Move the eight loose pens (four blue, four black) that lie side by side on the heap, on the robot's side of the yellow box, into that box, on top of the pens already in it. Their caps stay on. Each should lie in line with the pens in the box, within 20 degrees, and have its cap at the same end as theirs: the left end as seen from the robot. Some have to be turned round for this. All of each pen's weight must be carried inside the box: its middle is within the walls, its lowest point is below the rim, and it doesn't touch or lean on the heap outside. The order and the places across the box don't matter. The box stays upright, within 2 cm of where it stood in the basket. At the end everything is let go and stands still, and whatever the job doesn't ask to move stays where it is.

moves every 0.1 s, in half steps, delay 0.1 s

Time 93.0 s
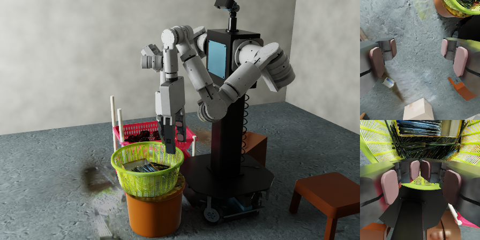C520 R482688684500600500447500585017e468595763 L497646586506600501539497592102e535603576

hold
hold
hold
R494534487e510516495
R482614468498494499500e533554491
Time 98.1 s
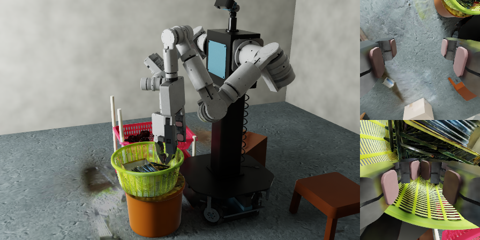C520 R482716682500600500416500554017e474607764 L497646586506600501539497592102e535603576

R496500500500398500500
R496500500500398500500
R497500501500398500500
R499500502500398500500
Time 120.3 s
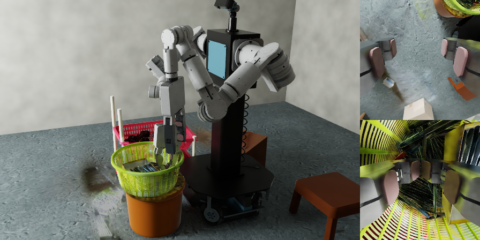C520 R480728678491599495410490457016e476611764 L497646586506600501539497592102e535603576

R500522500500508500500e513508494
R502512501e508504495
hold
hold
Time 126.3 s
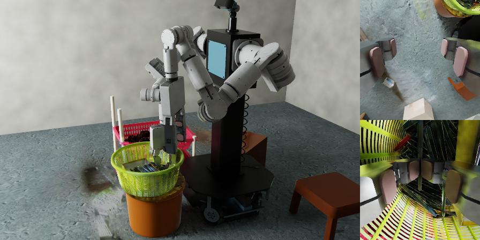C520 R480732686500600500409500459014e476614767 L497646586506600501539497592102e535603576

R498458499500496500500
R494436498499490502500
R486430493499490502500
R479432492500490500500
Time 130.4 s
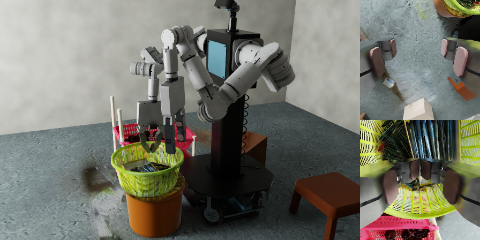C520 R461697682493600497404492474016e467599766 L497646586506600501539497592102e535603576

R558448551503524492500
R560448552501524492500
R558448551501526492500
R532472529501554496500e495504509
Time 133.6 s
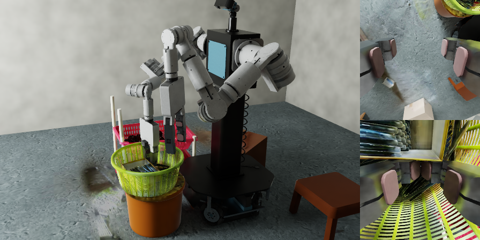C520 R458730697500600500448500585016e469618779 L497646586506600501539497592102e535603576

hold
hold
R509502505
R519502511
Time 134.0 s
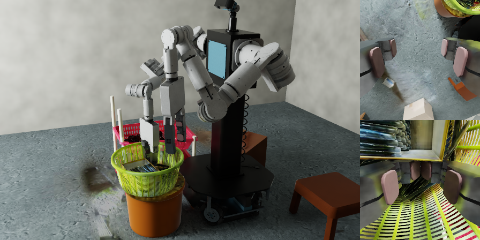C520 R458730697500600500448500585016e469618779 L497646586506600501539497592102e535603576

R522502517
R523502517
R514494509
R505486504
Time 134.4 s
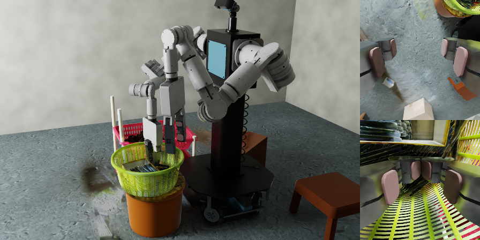C520 R463730700500600500447500585016e469620782 L497646586506600501539497592102e535603576

R508466490
R517452478
R521446472
R523444472497498501500
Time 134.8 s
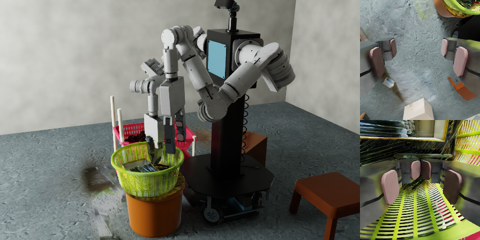C520 R465723699500600501448499585016e469618780 L497646586506600501539497592102e535603576

R513468483
R502492494
hold
hold
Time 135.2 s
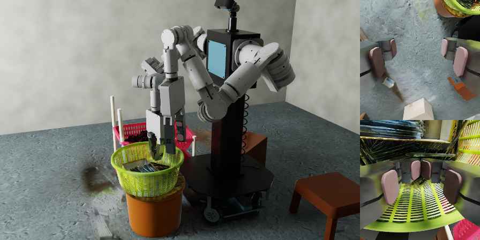C520 R468717695500600499446500584016e469616778 L497646586506600501539497592102e535603576

R496508500503500499500e500494494
R485528505504498495500e498488489
R473548509505498491500e496482488
R461558518505502491500e495478485
R459552519505502493500e494478487
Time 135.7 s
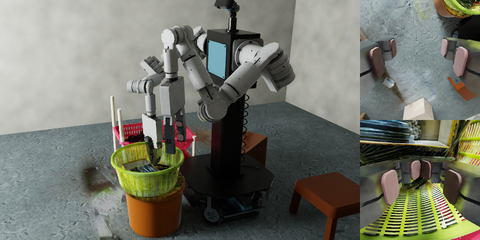C520 R463725697504600502446501584016e468613776 L497646586506600501539497592102e535603576

R470534517504502495500e498484489
R489514507e501494492
hold
hold
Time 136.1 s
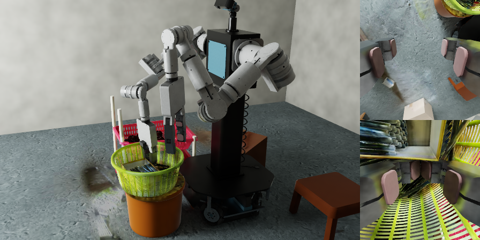C520 R459731699507600504447500585016e467611774 L497646586506600501539497592102e535603576

hold
hold
R510500497505500493500
R519500494509500486500
R528498489509500488500
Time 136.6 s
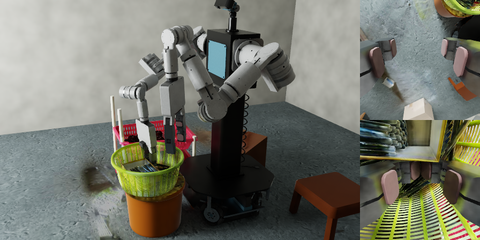C520 R459731699510599507447500585016e469609771 L497646586506600501539497592102e535603576

R529498485505500491500
R522500487502500494500
R524498488
R526500486
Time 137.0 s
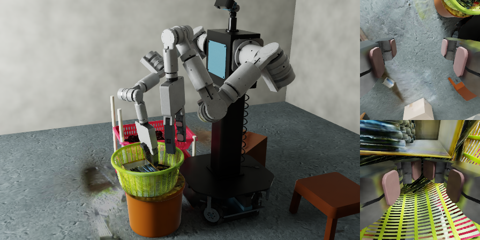C520 R463731697515598510447499585016e473603761 L497646586506600501539497592102e535603576

R521500489
R521500489
R524502488
R521500489
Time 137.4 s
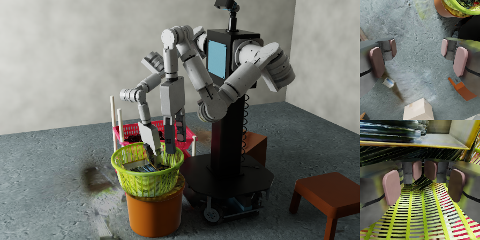C520 R468731695516598510447500585016e475603760 L497646586506600501539497592102e535603576

R521500489
R524500488
R521500489
R511494493
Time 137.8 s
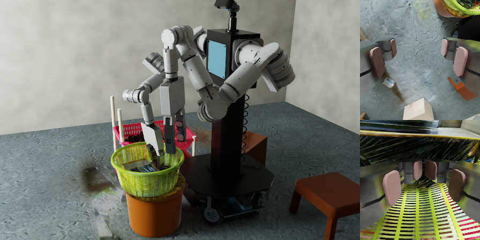C520 R472731692516598510447500585016e476604759 L497646586506600501539497592102e535603576

R505484498
R510466508495500509500
R517450517489500519500e463574595
R520450527487498523500e468564593
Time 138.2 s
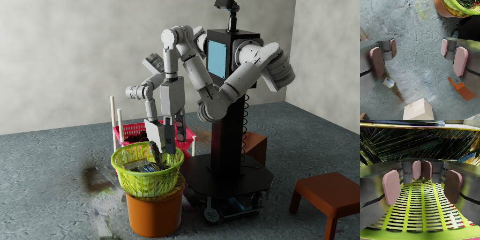C520 R475725692511599507448500585016e474608764 L497646586506600501539497592102e535603576

R522448521486500520500
R512470513491498512500
R502494505
hold
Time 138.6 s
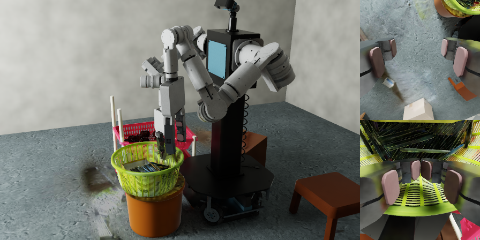C520 R479717695500600500447500585016e469616777 L497646586506600501539497592102e535603576

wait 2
R500496500
R500494500
R500496500500546500500
R500498500500592500500
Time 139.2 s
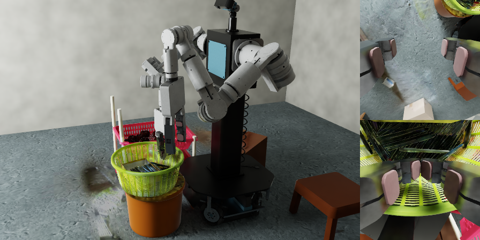C520 R479716696500600500454500589016e470616777 L497646586506600501539497592102e535603576

R503500499500602500500
R503500499501600498500
R504500500499600497500
R504500500498602499500
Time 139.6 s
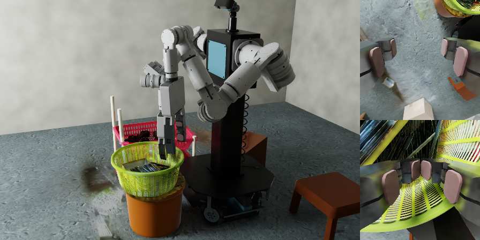C520 R478716696500600500529500596016e474621776 L497646586506600501539497592102e535603576

R504500500500602500500
R505500498500602500500
R505500498500556500500
R505500498499510497500e497498501
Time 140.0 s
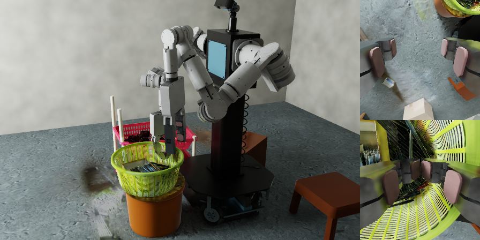C520 R478716696499600500585500553016e480627775 L497646586506600501539497592102e535603576

Re490494503
hold
hold
hold
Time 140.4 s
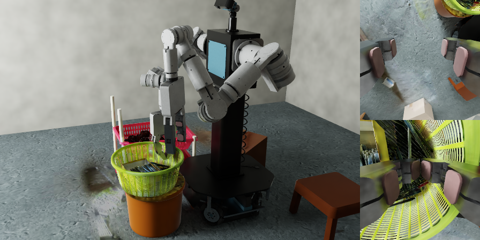C520 R479716695501600499586500551016e480626775 L497646586506600501539497592102e535603576

R484518498e497498501
R451554495e494496504
R443560498e492496504
R471530504e495498502
R493506502
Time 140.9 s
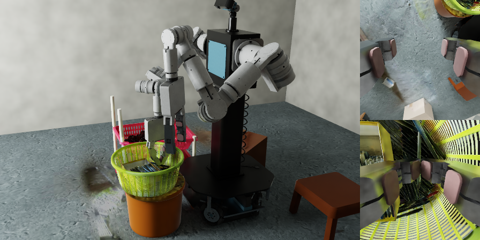C520 R471725695501600500586500551016e479626776 L497646586506600501539497592102e535603576

hold
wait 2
R502508501499500504511
R502516501495500509511
R501522503498500506500
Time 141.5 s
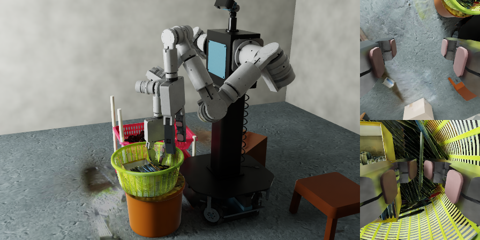C520 R470726694498600498586502551026e479627777 L497646586506600501539497592102e535603576

R501524503
R500522500
R502518501
R501514503
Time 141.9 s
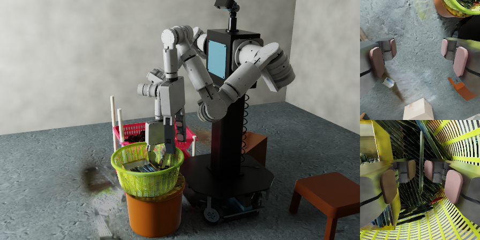C520 R470730695497600498586504550028e480629778 L497646586506600501539497592102e535603576

R500512500
R500510500500498500488
R500508500500500500489e492496505
R501506503
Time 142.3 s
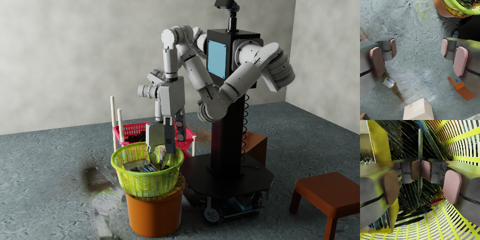C520 R471732694497600498586504551014e481629778 L497646586506600501539497592102e535603576

R500498506
hold
R500498500
hold
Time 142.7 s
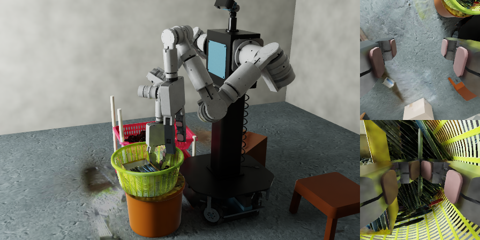C520 R471732695497600498586504551014e480629779 L497646586506600501539497592102e535603576

R500498500
R500496500
R500496500
R500490500
R500482500
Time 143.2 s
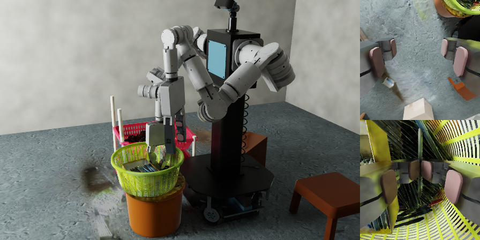C520 R471731695497600498586504551014e479628779 L497646586506600501539497592102e535603576

R499458497
R500436496501498498500
R496428488e475460480
R494430481501498496500e477456475
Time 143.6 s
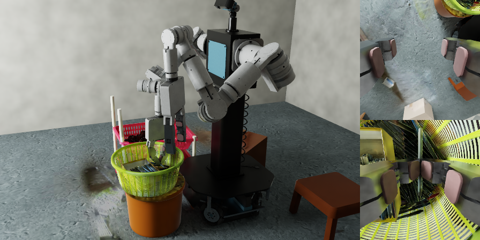C520 R470722695498600499586503551014e477625777 L497646586506600501539497592102e535603576

R492426476
R494420470501498496500
R496450482
R498484493
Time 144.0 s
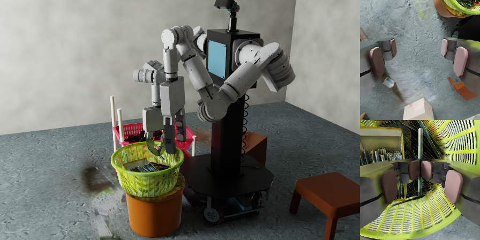C520 R469707690500600500585500553014e474616771 L497646586506600501539497592102e535603576

hold
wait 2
R490504486497500501500e501496496
R467514451493502506500e503482480
R438524419491502512500e508466460
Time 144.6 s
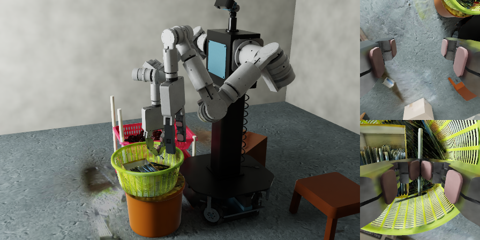C520 R467707687499600498585501552014e474614768 L497646586506600501539497592102e535603576

R418528405490500515500e512454449
R413526412492500516500e515452448
R422520435494500515500e517456455
R453512459497500509500e510472474
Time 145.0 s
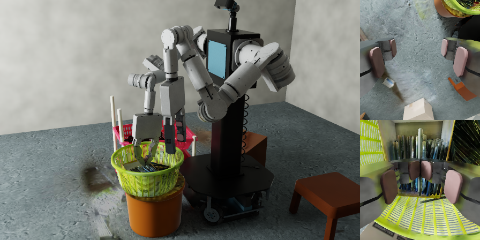C520 R450713669488599492585514551014e476606760 L497646586506600501539497592102e535603576

R482504485e503488491
hold
hold
hold
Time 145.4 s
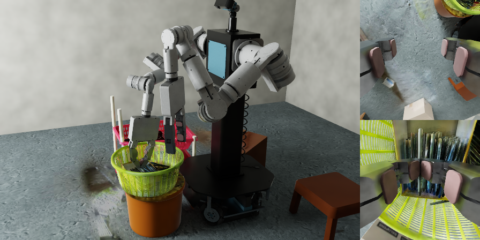C520 R446714666485598491584517551014e478603757 L497646586506600501539497592102e535603576

hold
R500512500
R502522501
R502518501500500500511
R500508500500498500511
R500500500
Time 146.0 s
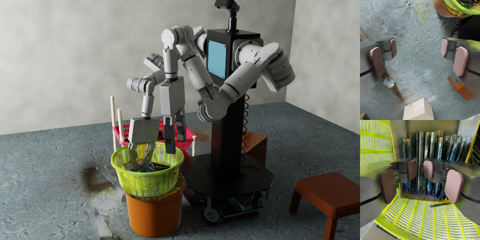C520 R446717665485598491584517551024e478604757 L497646586506600501539497592102e535603576

hold
R502488501
R502478501
R507448505501500498540
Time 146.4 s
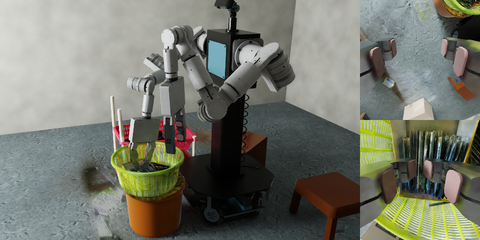C520 R447716665486598491583517552025e478603757 L497646586506600501539497592102e535603576

R513420511501502496540
R515410512501500496540
R517412513503500497536
R518412515504500495518
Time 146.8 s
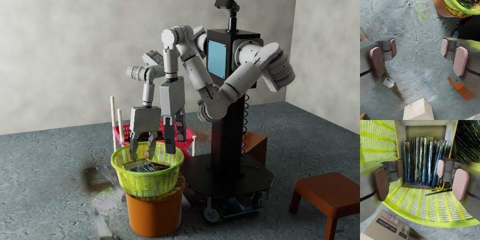C520 R450700669488599493584514552090e475599758 L497646586506600501539497592102e535603576

R519412513
R518412515501500496500
R517412517502500494500e481450499
R508448507e487464500
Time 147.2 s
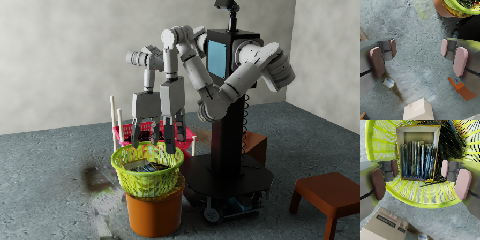C520 R455682672492600495584509553101e472592757 L497646586506600501539497592102e535603576

R497484501
hold
hold
hold
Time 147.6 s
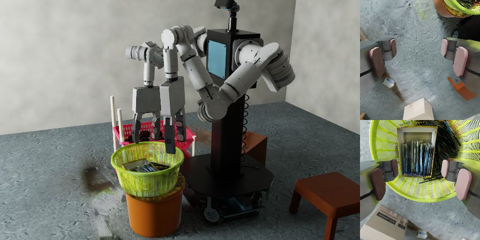C520 R455677672493600495584509553101e470588757 L497646586506600501539497592102e535603576

hold
hold
hold
hold
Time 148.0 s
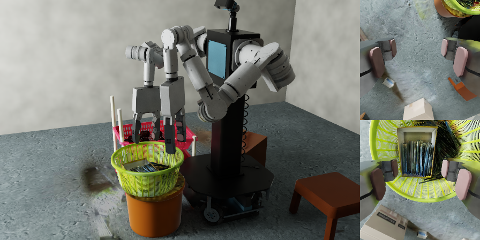C520 R455677672493600495584509553101e470588757 L497646586506600501539497592102e535603576

hold
hold
hold
hold
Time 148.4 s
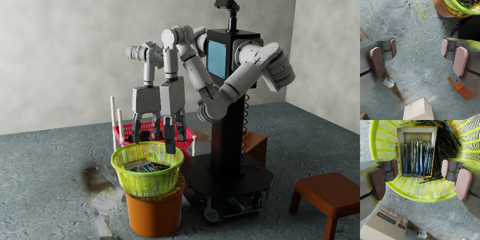C520 R455677672493600495584509553101e470588757 L497646586506600501539497592102e535603576

hold
hold
hold
hold
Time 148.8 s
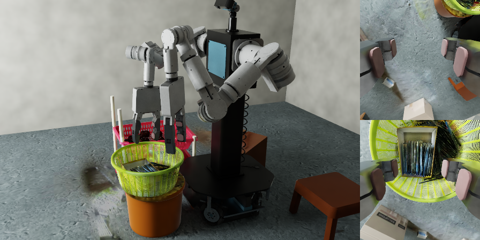C520 R455677672493600495584509553101e470588757 L497646586506600501539497592102e535603576

done
